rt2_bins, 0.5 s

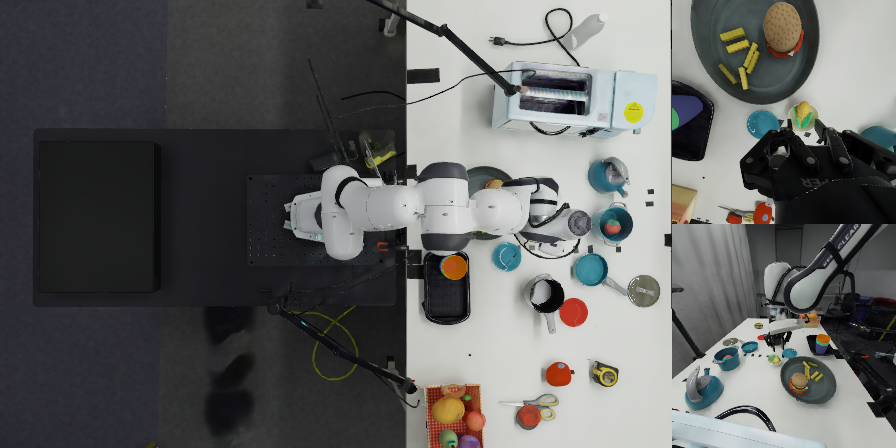R 632 -45 117, 2 -3 -100, 90 44 0, 45. Camera -50 -53 1992, 2 1 -100, 100 -1 2

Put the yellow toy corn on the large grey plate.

0 133 122 115 129 128 114 126
